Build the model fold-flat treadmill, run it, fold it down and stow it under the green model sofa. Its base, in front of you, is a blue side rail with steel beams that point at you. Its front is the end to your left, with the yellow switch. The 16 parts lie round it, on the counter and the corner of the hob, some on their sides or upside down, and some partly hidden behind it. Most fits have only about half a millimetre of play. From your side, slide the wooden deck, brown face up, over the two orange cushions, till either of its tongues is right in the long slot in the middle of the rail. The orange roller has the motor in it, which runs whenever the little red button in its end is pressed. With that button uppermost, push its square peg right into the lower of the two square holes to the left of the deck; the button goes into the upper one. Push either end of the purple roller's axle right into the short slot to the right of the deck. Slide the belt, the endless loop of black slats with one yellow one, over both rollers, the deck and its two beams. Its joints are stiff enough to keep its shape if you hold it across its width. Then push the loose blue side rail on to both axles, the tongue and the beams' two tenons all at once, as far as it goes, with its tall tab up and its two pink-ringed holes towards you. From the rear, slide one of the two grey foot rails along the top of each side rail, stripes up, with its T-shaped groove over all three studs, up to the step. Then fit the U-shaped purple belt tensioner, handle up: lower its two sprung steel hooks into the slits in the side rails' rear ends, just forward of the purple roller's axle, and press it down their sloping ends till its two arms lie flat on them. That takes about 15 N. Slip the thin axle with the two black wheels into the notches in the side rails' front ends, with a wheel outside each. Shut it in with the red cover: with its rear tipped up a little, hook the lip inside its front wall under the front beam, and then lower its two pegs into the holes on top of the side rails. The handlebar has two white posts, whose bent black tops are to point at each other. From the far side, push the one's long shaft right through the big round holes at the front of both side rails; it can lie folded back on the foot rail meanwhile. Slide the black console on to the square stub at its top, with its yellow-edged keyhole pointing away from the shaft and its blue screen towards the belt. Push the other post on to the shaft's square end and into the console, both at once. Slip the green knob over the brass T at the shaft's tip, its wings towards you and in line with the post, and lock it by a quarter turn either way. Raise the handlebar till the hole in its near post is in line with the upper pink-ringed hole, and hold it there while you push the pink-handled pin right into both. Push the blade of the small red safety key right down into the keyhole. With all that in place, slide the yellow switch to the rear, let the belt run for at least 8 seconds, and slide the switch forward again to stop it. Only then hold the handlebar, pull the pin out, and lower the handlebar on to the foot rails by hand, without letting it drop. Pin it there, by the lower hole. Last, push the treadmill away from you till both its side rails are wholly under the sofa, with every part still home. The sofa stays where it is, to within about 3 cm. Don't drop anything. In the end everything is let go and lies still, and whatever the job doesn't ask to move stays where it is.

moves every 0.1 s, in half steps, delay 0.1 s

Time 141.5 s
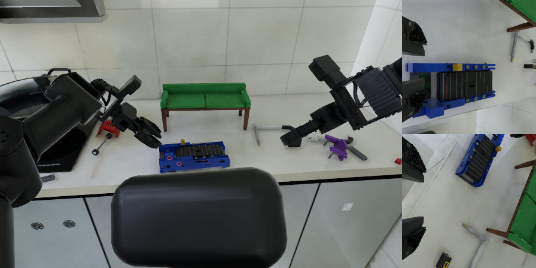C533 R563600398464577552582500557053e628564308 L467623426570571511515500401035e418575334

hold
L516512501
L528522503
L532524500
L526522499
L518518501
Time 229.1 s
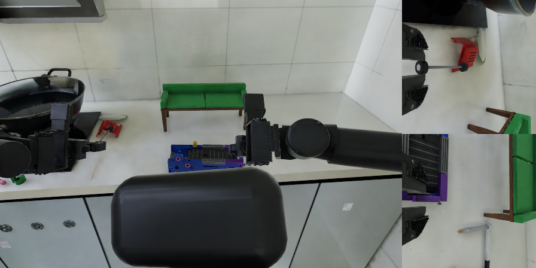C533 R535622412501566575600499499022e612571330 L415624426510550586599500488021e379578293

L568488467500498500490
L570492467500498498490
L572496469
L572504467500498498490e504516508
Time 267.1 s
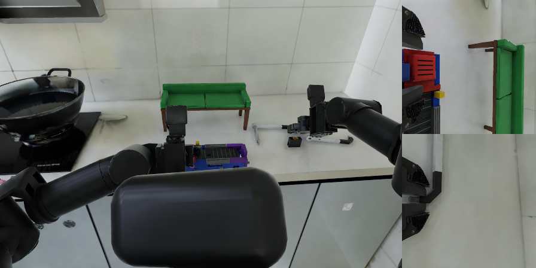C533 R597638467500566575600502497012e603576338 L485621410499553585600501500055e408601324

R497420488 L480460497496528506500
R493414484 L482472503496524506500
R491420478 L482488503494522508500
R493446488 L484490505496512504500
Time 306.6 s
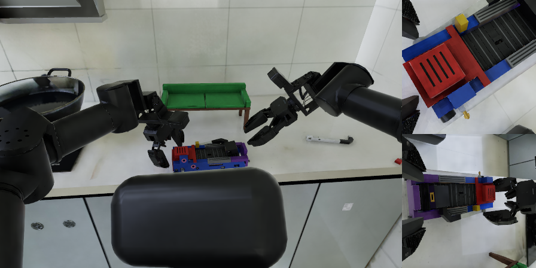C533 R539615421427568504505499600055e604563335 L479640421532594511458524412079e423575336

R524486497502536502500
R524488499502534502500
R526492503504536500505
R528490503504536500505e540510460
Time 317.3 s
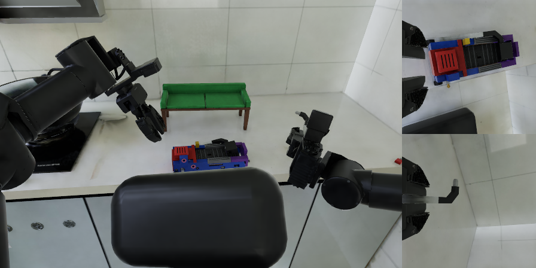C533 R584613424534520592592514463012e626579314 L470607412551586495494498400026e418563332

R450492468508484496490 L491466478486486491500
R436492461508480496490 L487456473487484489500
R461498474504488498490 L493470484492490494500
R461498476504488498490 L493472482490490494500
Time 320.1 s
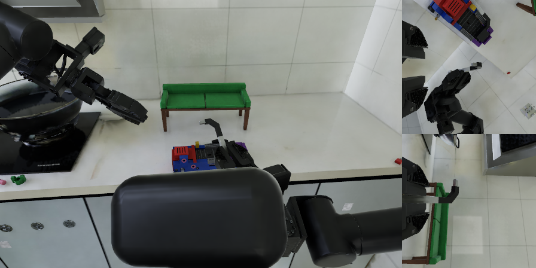C533 R513598383460482590592497540012e622590319 L468577384584555496539435435026e402552318

R443492475510478494490e494514506 L525504489492494494500e494490490
R445488477512476495490e494514504 L506502496
R443488481512476495490
R459488488510482494490
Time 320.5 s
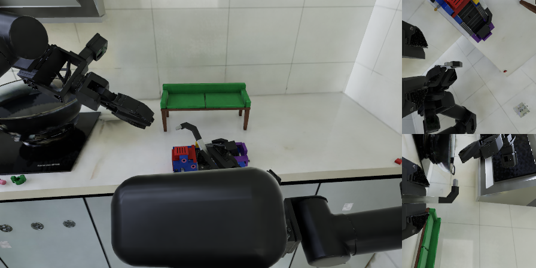C533 R501596378444477580583489555012e620592321 L471578382585552496539432438026e401551316

R464488492510482496490 Le500482490
R466488494510482496490 Le501478488
R470490497508484496490
R478492497508488496490
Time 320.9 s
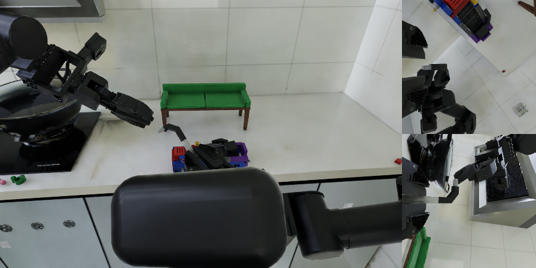C533 R494594375433475570574483565012e619591322 L470578383585552497539432438026e401549315

R482492501504494498490
R484492505
R486490505 Le502484492
R488492505e492510508 Le502482490
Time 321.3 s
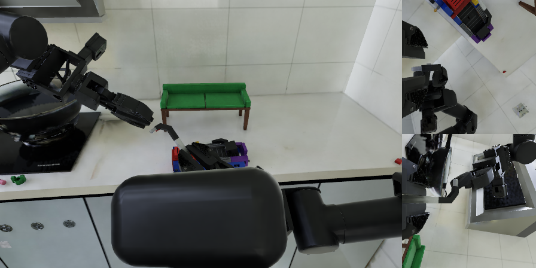C533 R491593375431474568572482567012e617591324 L471578382586551496538432438026e401548315

R488494505e492510508
R488494503
R490494504
R494496504
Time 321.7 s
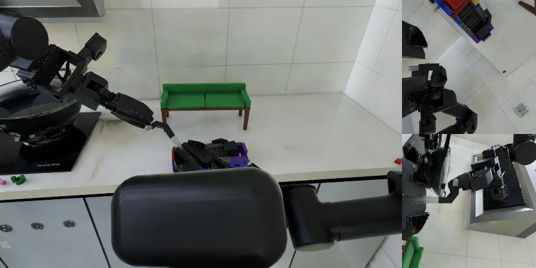C533 R488591376431474568572482567012e616592325 L471578382585552496539432438026e401547314

R498498504
R500498504
R500498504
hold
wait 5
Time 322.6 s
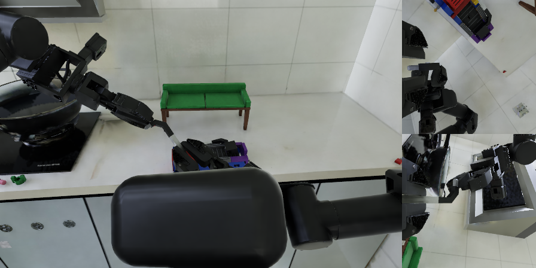C533 R488591376431474568573482566012e616592326 L471578382585552496539432438026e401547315

L516512499498500502500
L530520497
L530522495496500502500
L522518499
L520514499
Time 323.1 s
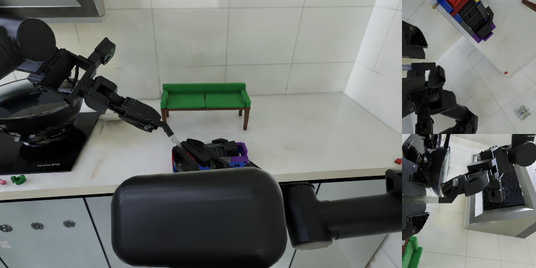C533 R488591376431474568573482566012e615592326 L476581382585553496540431439026e402547316

L518512499
L514510499e502490496
L510508500e502488494
L508510500
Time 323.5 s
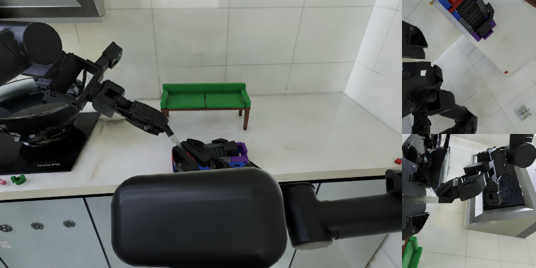C533 R488591376431474568573482566012e615592326 L479583382585553495540431439026e403547316

L510510500
L512510499
L508508498
L502504500
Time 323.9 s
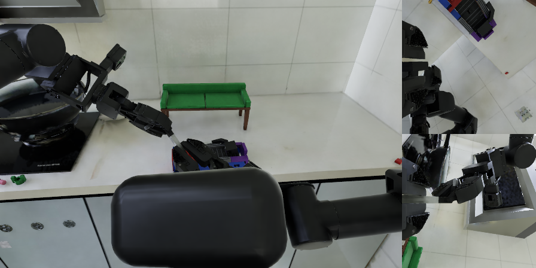C533 R488591376431474568573482566012e615592326 L481584382585553496540431439026e403547316

hold
hold
L498504502
L498504502
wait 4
L496502502
L498502502500498500474
L498500502500498500474
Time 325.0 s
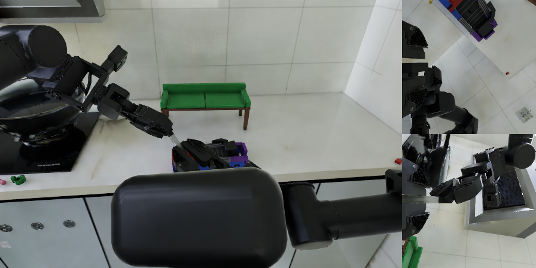C533 R488591376431474568573482566012e615592326 L481585382584554496541432439019e403547316

L500498498500500500482
L500500498500500500488
L500500498500500500488
L500500498500500500488
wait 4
R500500500500500500514
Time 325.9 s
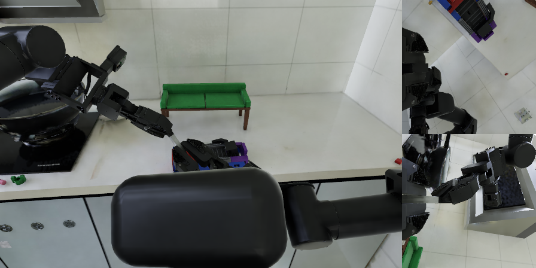C533 R488591376431474568573482566012e615592326 L481585382585553496541432439012e403547316

R500500500500500500512
R500500500500500500509
hold
hold
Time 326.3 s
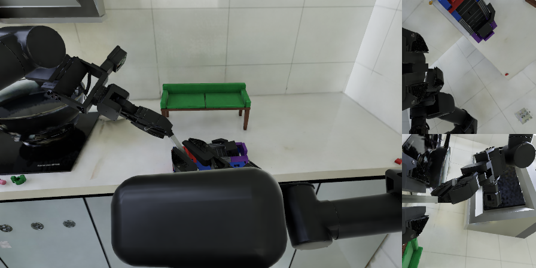C533 R488591376431474568573482566021e616592326 L481585382584553496541432439012e403547316

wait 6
R510504490
R519508483
R529516471 L502492500510510504490
R534520462 L502486500519520511490
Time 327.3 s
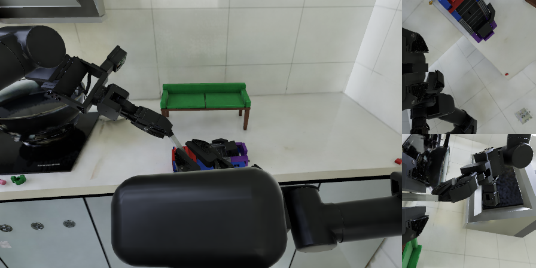C533 R492591374432473568573481566022e619592322 L480585382584554495540433438012e403546316

R538524458 L512486499525526513490
R538524458 L518490497527526513490
R527510473488492489505 L522498497525524515490
R517496487481484477505 L526498497525524515490
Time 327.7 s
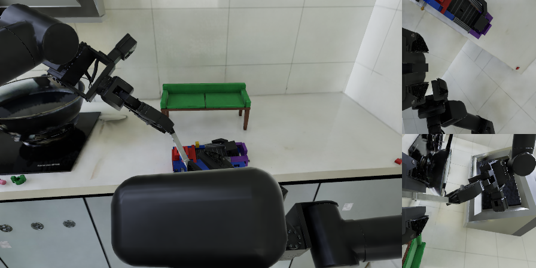C533 R498596367429478567570482569023e626589312 L483583382577563492533449420012e406543316

R512476497485480475500 L530500495525526513490
R510470500485480475500 L530500495525526513490
R510472508485482475500 L530504495525526513490
R510468510487480475500 L532504496525526513490
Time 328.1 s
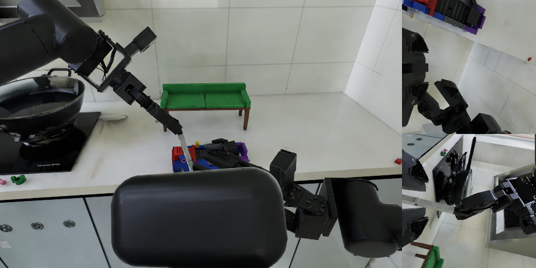C533 R500594367418502557556481581026e632580301 L489583381569571491521467408012e410540317

R511470515487480475500 L532510496525524513490
R515470525487484475500 L534512496525524513490
R513470527487482473500 L522508495516516509490
R511470527485482473500 L510502498506506504490
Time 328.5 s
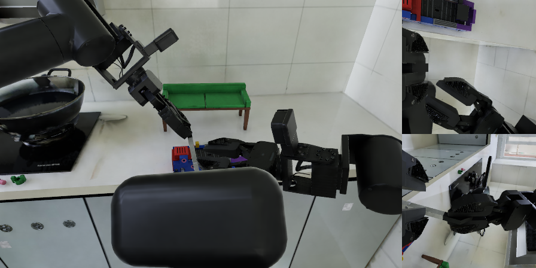C533 R502590369412525541538484591026e632574301 L495585380562578492509483402012e412538317

R513470531485484475500 L500500502
R513472531485482475500 Le498508504
R511476531483482475500 Le498508504
R510476533483484475500e453466568
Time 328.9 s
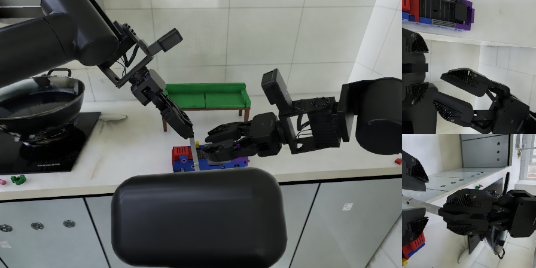C533 R504586373414546524522490597026e626566311 L495584380562578493509484402012e413538318

R509480528483482475500e447466567
R505480526481482477500
R505486526481484475500
R505490524483486477500
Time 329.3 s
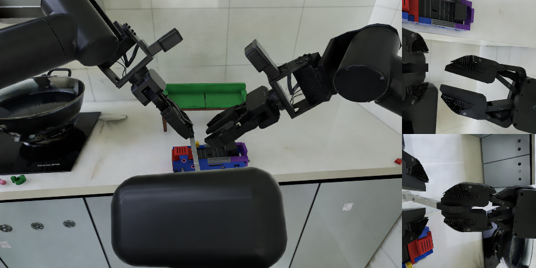C533 R505583377423563505506500600026e615558323 L495584380562578493509484402012e412538318

R503494516489492485500
R501498514487490485500
R501502512483486479500
R499502512489490483500
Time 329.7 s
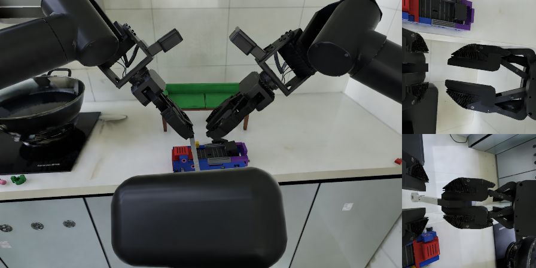C533 R505583379432573491497510599026e605551330 L495584380562578493509484402012e412539318

R499502512491494488500
R498508508489492485500
R494510506489490485500
R498506506494496494500
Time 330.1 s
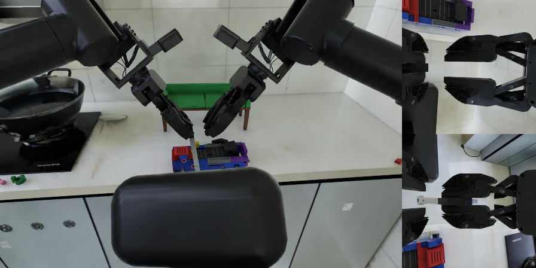C533 R504583380440578481491517598026e596546334 L495585380562578493509484402012e412539318

R502502506
R504502502
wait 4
R488516497
R478528493500500498500
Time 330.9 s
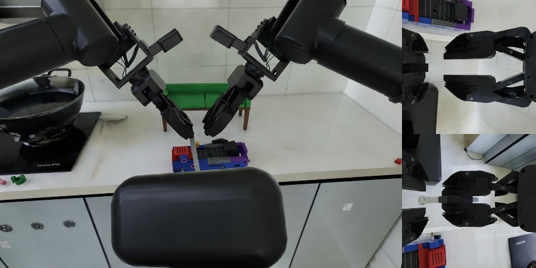C533 R504584381440578482492517598026e594546335 L495585380562578493509484402012e412539318

R479528489
R480522491
R484518493
R486518493
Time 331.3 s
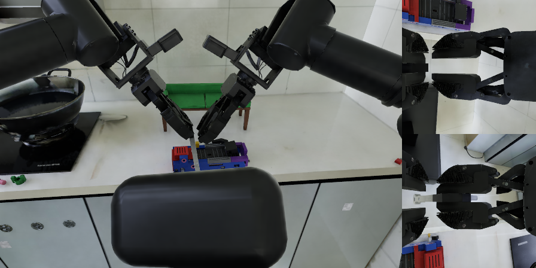C533 R500589380441579481492517598026e593547336 L495585380562578493509484402012e412539318

R488514493
R492510496
R492508496
R490510496
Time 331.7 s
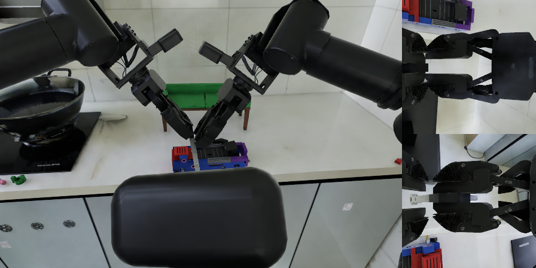C533 R498591380441579481492517598026e592548337 L495585380562578493509484402012e412539318

R490510494
R492510494
R496504496
R498502498
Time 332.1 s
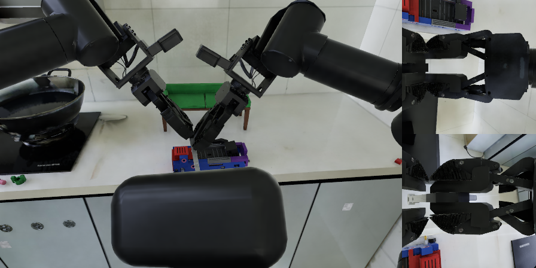C533 R497593379441579481492517598026e592549337 L495585380562578493509484402012e412539318

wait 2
R498500498502498500500
R498500496
R498498496500498500474
R500498498500500500474
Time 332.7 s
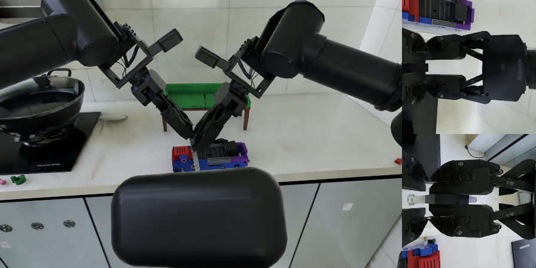C533 R497593378441579481491517598019e592549337 L495585380562578493509484402012e412539318

R500500500500500500482
R498500500500500500490
R500498500500500500490
R500498500500500500490
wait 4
L500500500500500500514
L500500500500500500511
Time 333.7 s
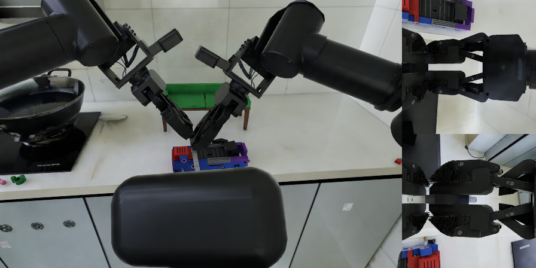C533 R497593378441579481491517598012e592549337 L495585380562578493509484402012e412539318

L500500500498500500508
hold
hold
hold
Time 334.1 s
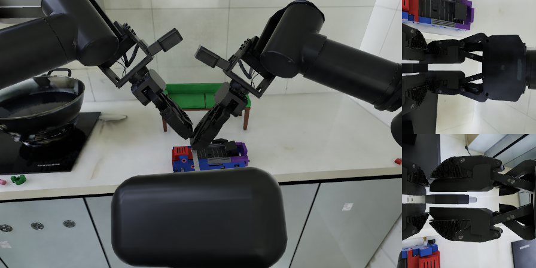C533 R497593378441579481491517598012e593549337 L495584380562578492509483402021e413538318

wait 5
R504492502494512508490 L492490502
R510484504485524515490 L484480501
R516490507481528519490 L474466505
R512500507481528519490 L468456506
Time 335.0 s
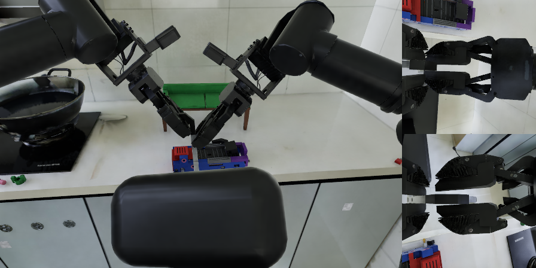C533 R497590378432571482501525597012e597552336 L492582380561579491509482402021e412538317

R513510511481530517490 L464450508504498498500
R515516511481530515490 L464448504
R514520507481528517490 L457460518512508505511
R512520505481528517490 L452476532517514513511
